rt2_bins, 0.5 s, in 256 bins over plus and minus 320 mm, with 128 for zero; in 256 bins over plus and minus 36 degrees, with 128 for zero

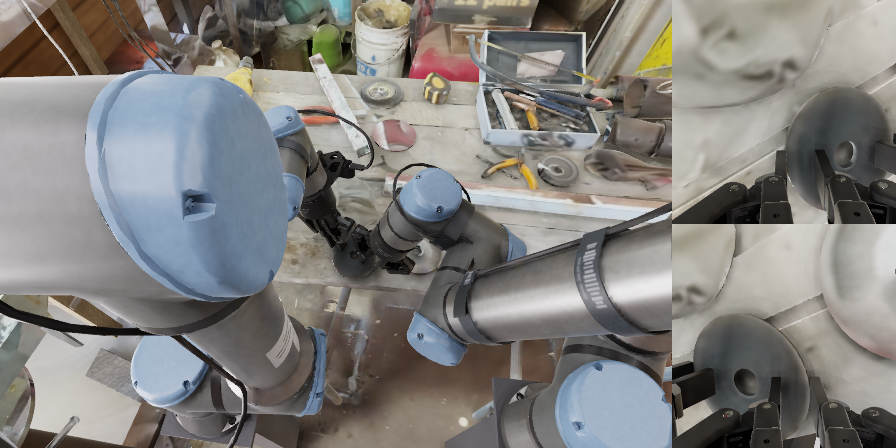R 278 30 23, 13 27 -95, -40 -87 -30, 21. L 315 106 26, -13 -28 -95, -41 -86 31, 21. Camera -114 9 764, 54 12 -83, 13 -99 -6

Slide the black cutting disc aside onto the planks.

0 128 127 127 128 128 128 193 129 129 127 128 128 128 194
